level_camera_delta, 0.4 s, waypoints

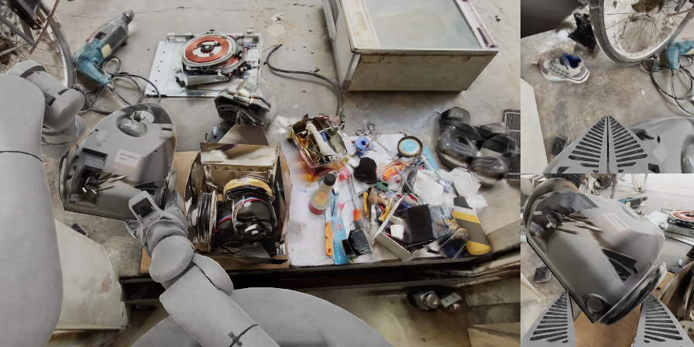R -269 691 286, -45 66 60, 79 -2 61, 120. L -480 599 403, -48 83 28, 45 -4 89, 0. Camera 827, 0 87 49, 100 0 0

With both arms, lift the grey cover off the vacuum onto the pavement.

R485495496500501504499 L513520497498503498500
